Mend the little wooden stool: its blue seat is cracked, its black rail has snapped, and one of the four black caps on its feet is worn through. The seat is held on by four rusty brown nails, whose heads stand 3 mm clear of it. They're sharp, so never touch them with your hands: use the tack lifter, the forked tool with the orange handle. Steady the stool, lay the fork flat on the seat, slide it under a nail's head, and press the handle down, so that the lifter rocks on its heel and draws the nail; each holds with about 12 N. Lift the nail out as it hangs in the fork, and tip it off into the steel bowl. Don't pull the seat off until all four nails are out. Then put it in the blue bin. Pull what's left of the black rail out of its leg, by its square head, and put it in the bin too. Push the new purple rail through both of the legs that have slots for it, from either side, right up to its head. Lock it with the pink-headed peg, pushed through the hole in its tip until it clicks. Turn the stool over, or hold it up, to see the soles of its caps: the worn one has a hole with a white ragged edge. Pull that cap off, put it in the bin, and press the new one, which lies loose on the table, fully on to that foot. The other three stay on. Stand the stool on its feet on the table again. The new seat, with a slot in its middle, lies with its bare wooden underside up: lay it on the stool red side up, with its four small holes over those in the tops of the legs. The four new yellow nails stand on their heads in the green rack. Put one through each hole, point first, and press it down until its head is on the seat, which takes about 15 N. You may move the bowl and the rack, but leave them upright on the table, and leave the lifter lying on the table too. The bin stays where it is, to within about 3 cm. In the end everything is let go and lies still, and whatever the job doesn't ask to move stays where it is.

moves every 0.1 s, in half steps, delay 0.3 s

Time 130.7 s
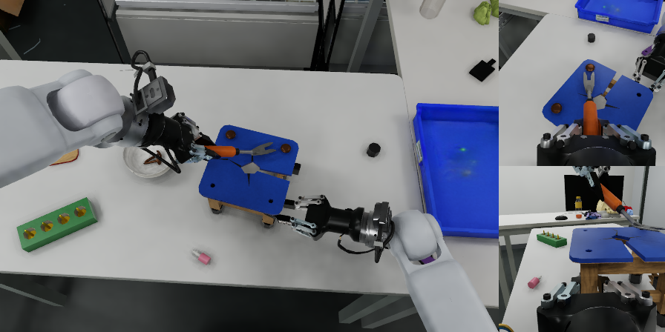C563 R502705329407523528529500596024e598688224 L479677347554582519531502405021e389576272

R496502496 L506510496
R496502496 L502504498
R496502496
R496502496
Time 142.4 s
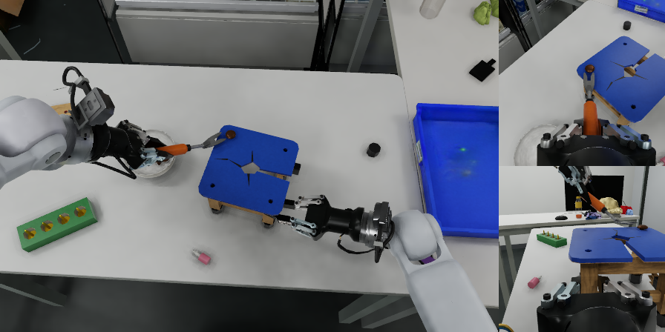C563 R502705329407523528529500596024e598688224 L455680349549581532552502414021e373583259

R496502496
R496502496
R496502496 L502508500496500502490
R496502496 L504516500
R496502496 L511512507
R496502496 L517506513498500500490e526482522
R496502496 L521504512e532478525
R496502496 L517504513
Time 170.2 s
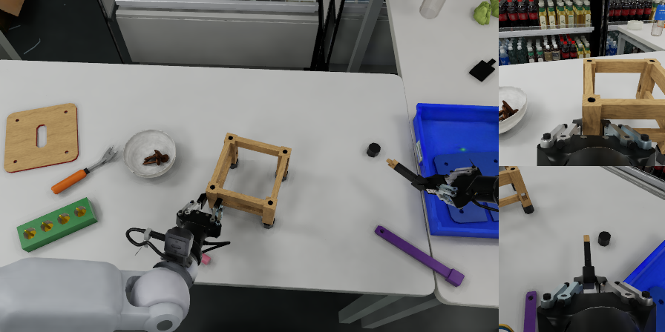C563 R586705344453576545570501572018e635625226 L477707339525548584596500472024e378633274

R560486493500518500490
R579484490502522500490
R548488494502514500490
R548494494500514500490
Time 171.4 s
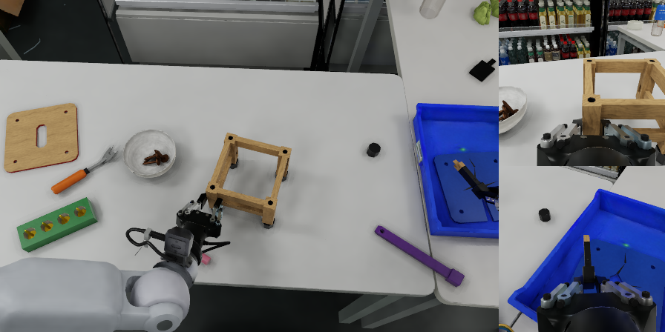C563 R619708340470576558589501546018e637623213 L477707339525548584596500472024e378633274

R502520498498502500519e498512500
R502500502500502500519e500510494
R500498502502500502517
R500498500500500500505
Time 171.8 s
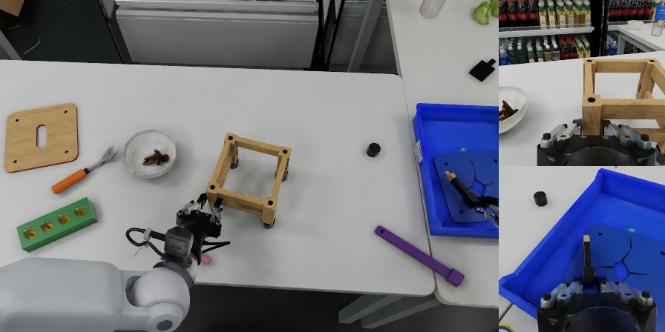C563 R620719339470576557589501545019e637625216 L477707339525548584596500472024e378633274

R507480489
R510462479
R510428479
R501404486502498502500
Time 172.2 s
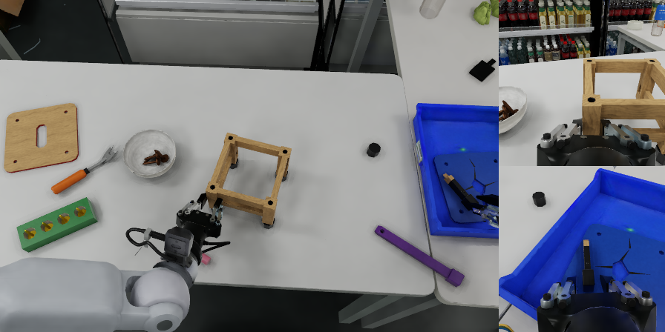C563 R620718339470576557589501545036e637626214 L477707339525548584596500472024e378633274

R487426469504488502500
R481464445504482502500
R483490441502482500500
R483506439500482500500
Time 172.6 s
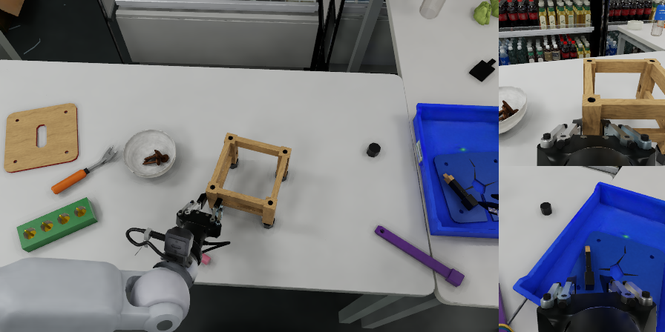C563 R621707335470577557589502545036e637622208 L477707339525548584596500472024e378633274

R481516433500480502500
R482524427500480502500
R490516453500488500500
R488516453500488500507
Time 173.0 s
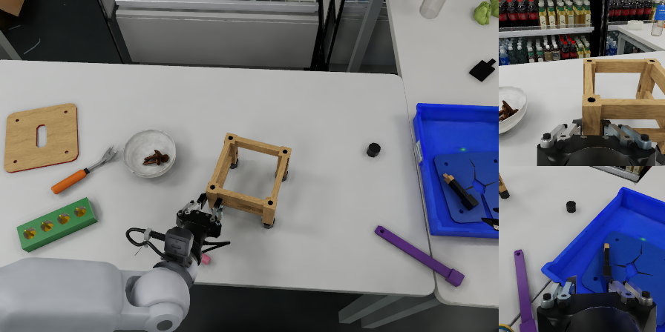C563 R617702323461575554581501558036e637619199 L477707339525548584596500472024e378633274

R481518441502482500507
R482528427498480500505
R488518453498486500500
R490516457500488500500
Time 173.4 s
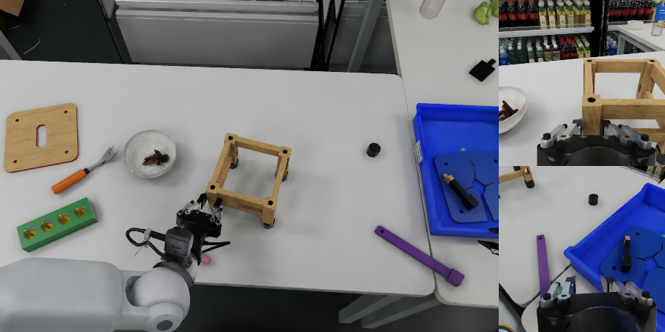C563 R614705312454574550574501567039e637617195 L477707339525548584596500472024e378633274

R486518451502484500500
R488522447498486500500
R489518459498488500500
R494510474500492500500
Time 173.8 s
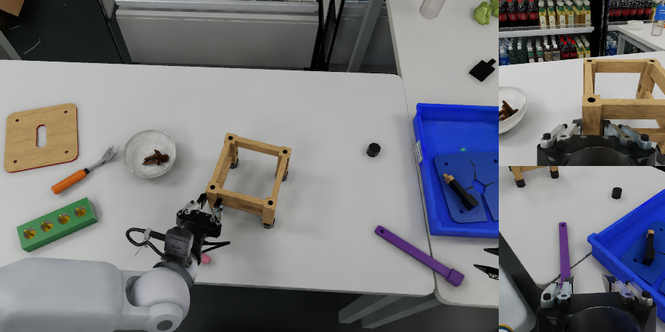C563 R611709302449573545566500575042e636615191 L477707339525548584596500472024e378633274

R495514486
R496520494
R494522495
R494518497
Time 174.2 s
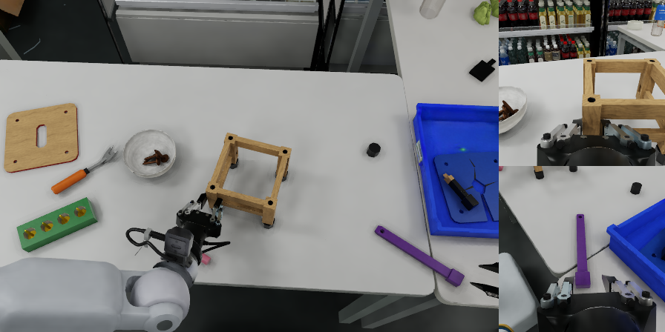C563 R608712296446573541561501579042e636614190 L477707339525548584596500472024e378633274

R496516496
R496516498500496500500
R496516498
R498514498
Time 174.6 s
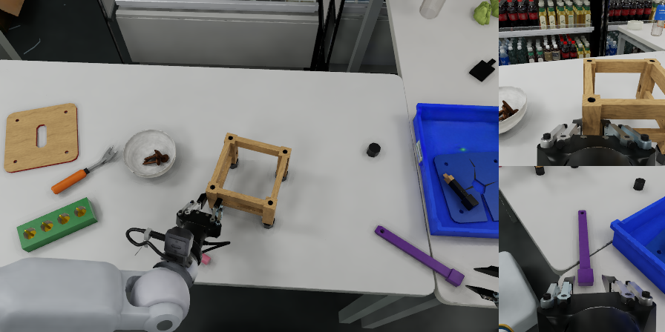C563 R607716295446573541561501579042e636614191 L477707339525548584596500472024e378633274

R500508498
hold
hold
hold
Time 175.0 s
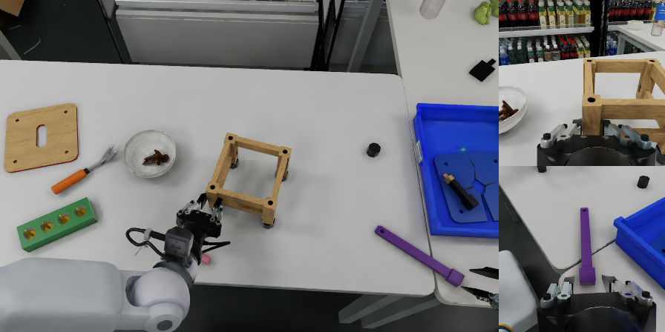C563 R606718295445573540560501580042e637615193 L477707339525548584596500472024e378633274

hold
hold
hold
hold
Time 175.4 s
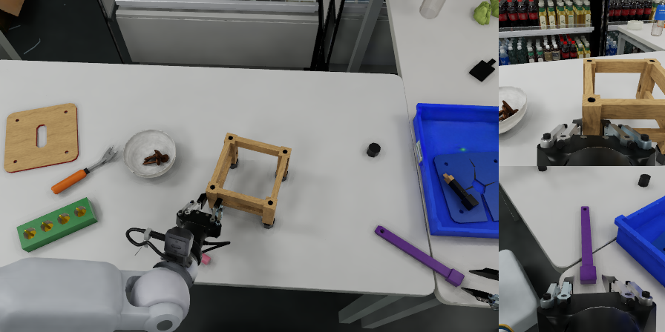C563 R607719295445573540560501580042e637615193 L477707339525548584596500472024e378633274

R492512505 L498482502
R487526509 L498466502
R480534506 L495460516508512495490
R482536503 L494462531513522491490
R490522501498502500460 L472478544513524489490
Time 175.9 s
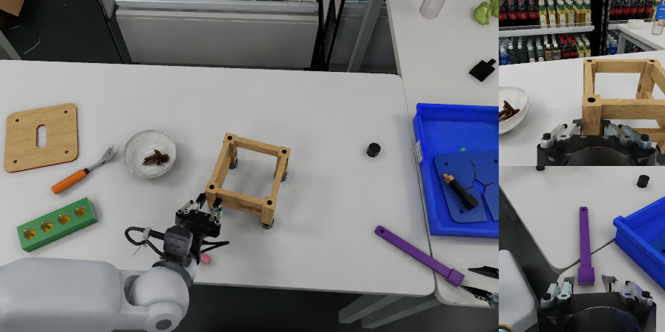C563 R606720296445573541560500580042e637615194 L477706339524549583596500472024e377632273

R496510498498502502460 L470482551515528489490
R500502496498502502470 L464484555517526489490
R500502496498500500473 L466486555517528489490e477502464
R500502496500500500473 L466488553515526491490e486508475
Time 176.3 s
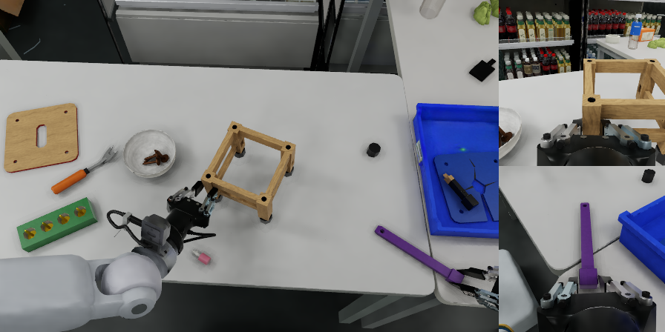C563 R603725297445573541560500580029e637617198 L476700344543541581589496455024e369627265

R500502496500500500473 L466486553515522491490
R500482496 L472482550515522491490
R500462496 L474486546515522491490
R478448506495504506490 L477488544513518491490
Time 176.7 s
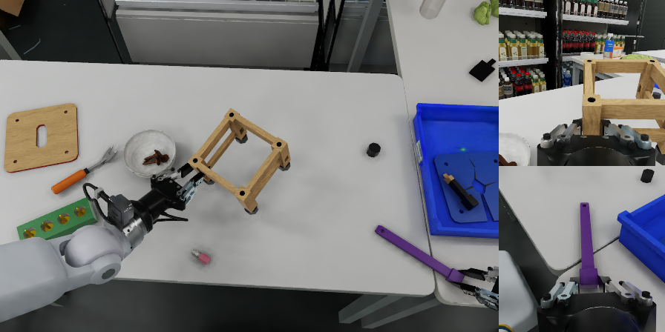C563 R603725297445573541560501580028e637617197 L471698353562528573577494436024e365627259

R453448510491508515490 L481490540511516493490
R453460510493506513490 L486490529508512495490
R450468506491506513490 L488488527508510495490
R440468507489508517490 L490486525507512493490e511526509
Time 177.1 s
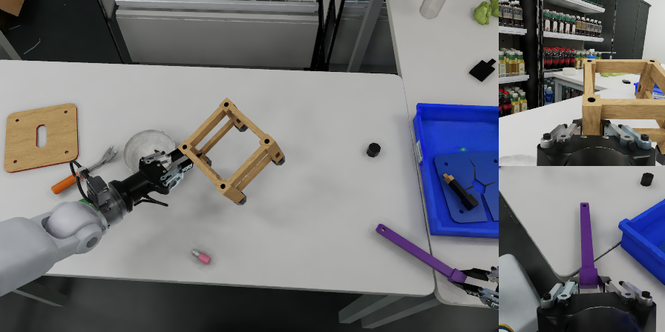C563 R602720296445573539561504579028e637616195 L467697359574519564566495425024e366629260

R440470507489508517490 L490488527507510493490e511530507
R438470507489508517490 L486490527507508493490
R433468510488508519490 L490488525507512493490
R436472507489508517490 L492490525508510495490
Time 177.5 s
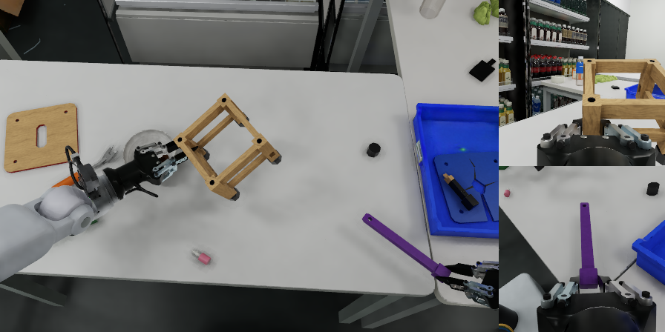C563 R591713297439570537565518574028e637616194 L465696363581513557558496418024e368632263

R436472507489508515490 L488490527508508495490
R432470506485508517490 L492490523508510495490e517532511
R436470507489508517490 L492490523508508495490e517532509
R438472507489508517490 L490488525506506496490
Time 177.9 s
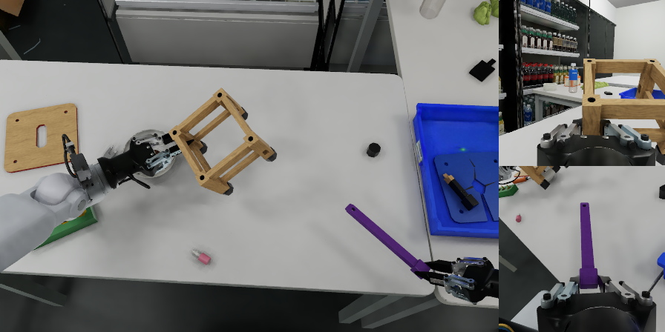C563 R577707298432565535567534566028e637616195 L462695367586507550550498413024e372636266

R434472505488510519490 L492488523506508496490
R436472505489508517490 L492488521506508496490
R438474503487506517490 L493494517
R432472504486508519490 L497494510e502520494
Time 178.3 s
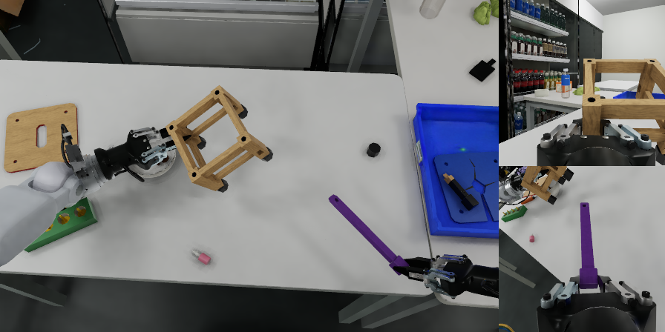C563 R564702299427559534566549557028e637617197 L461694370590503543543500410024e376641269

R438474503487508517490 L502494504e497518490
R436474501487508515490 L500490506
R434474503485508517490 L500492504
R436474501487506517490 L500494502
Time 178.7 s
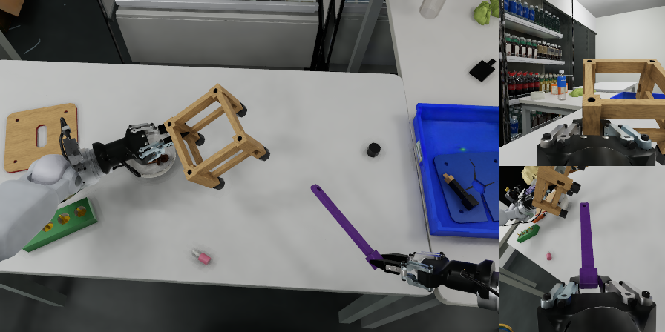C563 R551696300421552533562563547028e637619200 L460694372591502540540501408024e378644270

R438476503487508517490 L502494502
R432474502488510519490 L502494502
R436476499489508517490 Le497514490
R442478501487506515490 Le497516490
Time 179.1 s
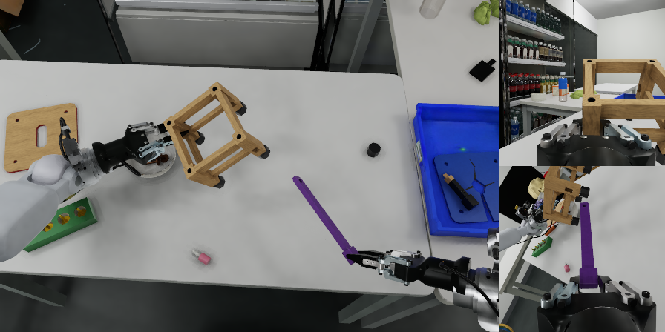C563 R539691301418546534556574536028e637620203 L460694372591501541541501409024e378645270

R446478504489506515490
R452480504491506513490
R462484501493504509490
R473490508497502506490e497522512
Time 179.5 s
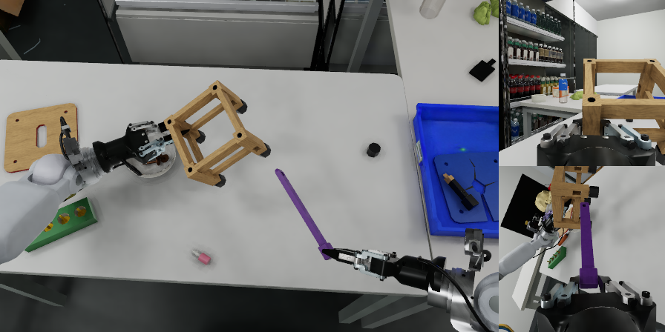C563 R527686302415539535549584526028e637623207 L460693372591501541541501409024e378647269

R481494518e497524514
R488498519
R491496517 Le499514492
R491496515498502500490 Le499516490
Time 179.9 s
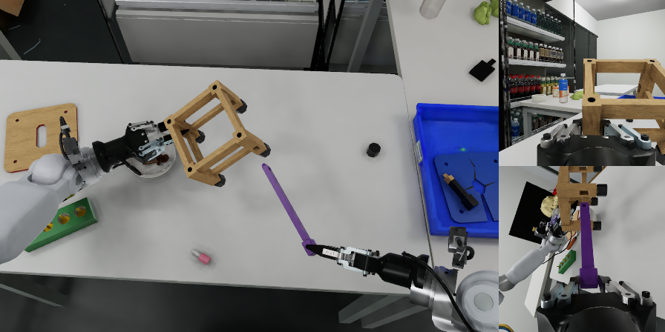C563 R520684303413535536544587521028e637626211 L460693372591501541541501409024e378647269

R491496515
R491494515
R493494515
R497496510
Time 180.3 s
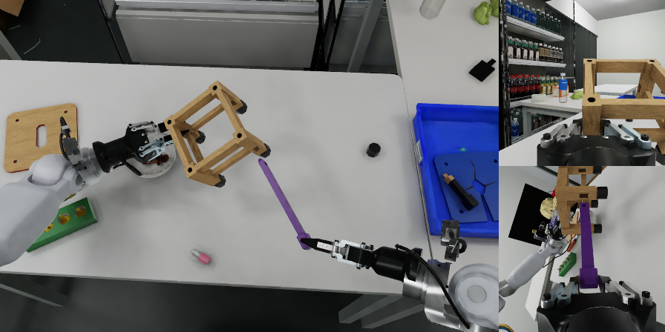C563 R518684306414535536544588519028e636628214 L460693372591501541541501409024e378649268

R500496504
R500496504
R500496504
R500496504
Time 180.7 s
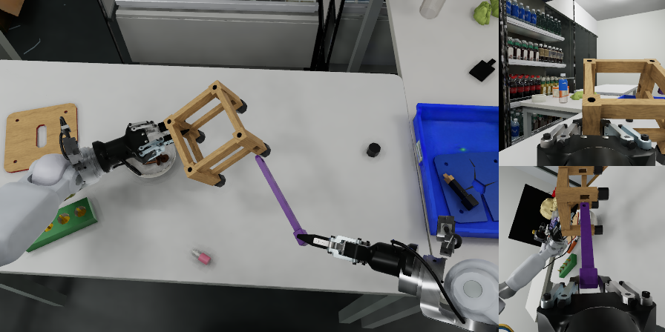C563 R517683307414535536544588519028e636629215 L460693372591501541541501409024e378649268

hold
hold
hold
R498504504502502502490
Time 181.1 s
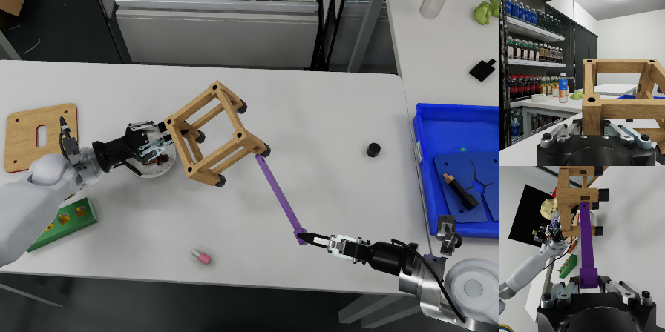C563 R517683308414535536544588519028e636629215 L460693372591501541541501409024e378649268

R497508508504504502490
R498510504
R496508502
R497504508
R495502510
R495502512 Le499512492
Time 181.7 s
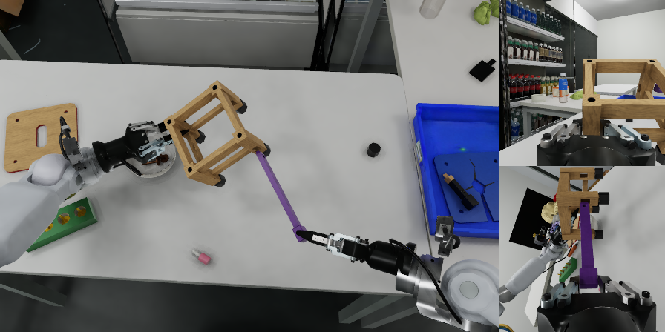C563 R516683309414534538544588520028e636630216 L460693372591501541541501409024e378649267

R495500510 Le499512492
R495500510
R495500512
R495500512
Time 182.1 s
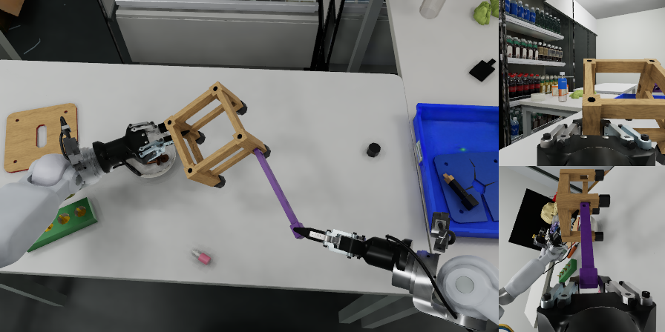C563 R515684311414534538544588520028e635631218 L460693372591501541541501409024e378650267

R497500512 L502500494
R495500512 L505502490
R495500512 L505502490
R495498512 L505502488
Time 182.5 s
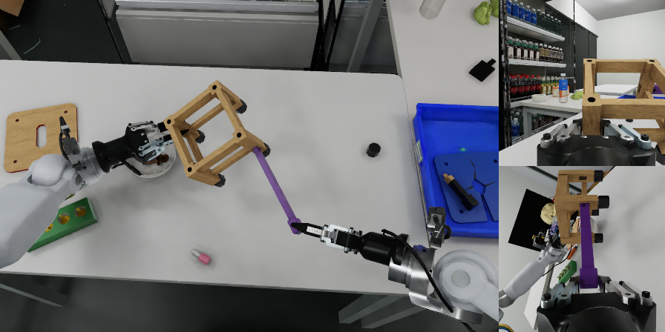C563 R514684313414534538544588520028e635632220 L460693372591501541541501409024e378650267

R495498512 L505502486e493510485
R495500510 L505502488e493512485
R495498512 L505500490
R495498514 L505500490
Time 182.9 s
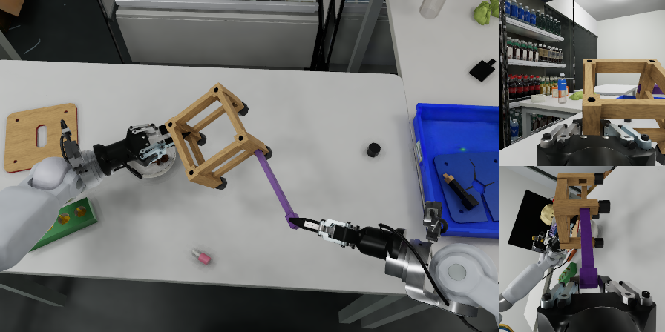C563 R513684316414534538544588520028e634634223 L461693370591501541541501409024e376650265

R495500512 L505500488
R495500512 L505500488
R495500512 L505502488
R495500510 L505502488
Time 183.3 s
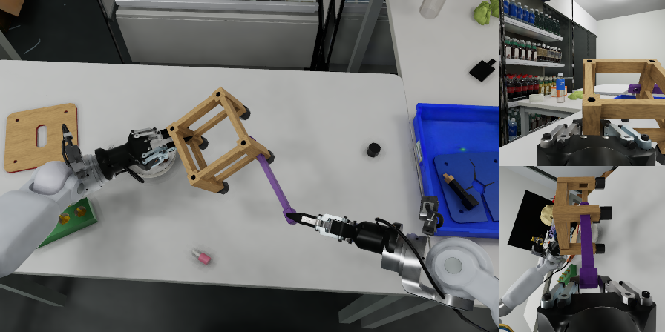C563 R512684318414534538544588520028e634635225 L462693368591501541541501409024e375651263

R495500512 L505502488
R495500512 L505502486e495510484
R495500512 L507502485e495512484
R495498512 L505500490
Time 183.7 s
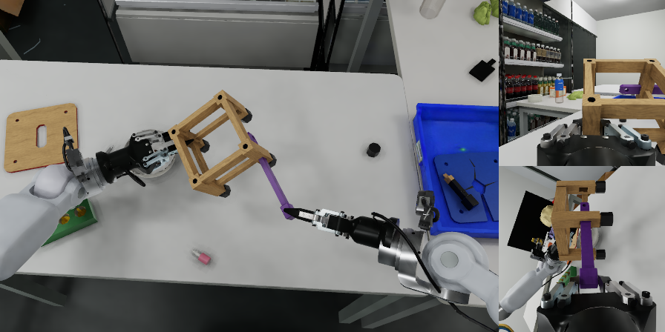C563 R511684321414534538544588520028e633636227 L463693366591501541541501409024e374651262

R495498512e497494516 L505500490
R497500510e497492514 L503500490
R495500510 L505500488
R493500513 L505502488
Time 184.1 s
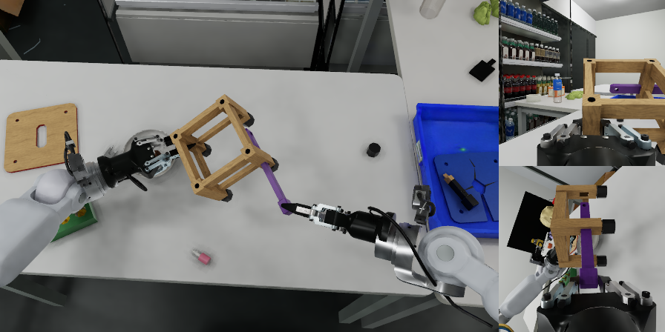C563 R510684323414534538544588520028e632637229 L464693363591501541541501409024e373652259

R495502512 L505502488
R495502512 L507504485
R495502512 L507502485
R495502510 L505502488e497510486
